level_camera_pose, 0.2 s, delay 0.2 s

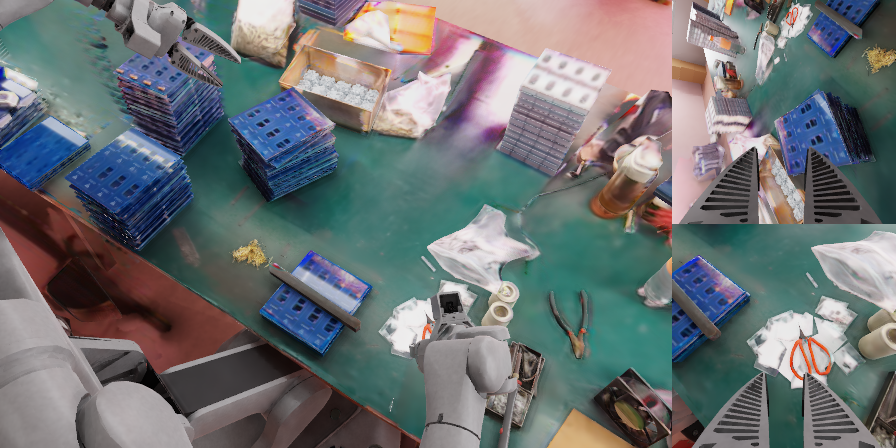R 174 996 427, -6 90 43, 99 1 12, 44. L -229 740 923, 74 67 2, -66 73 -19, 58. Camera 1089, 0 81 58, 100 0 0
R543749357494590543599501512044 L443685481574567502434573481058

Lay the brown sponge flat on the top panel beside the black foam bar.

R555753349499591541600500502045 L443685481574567502434573481060
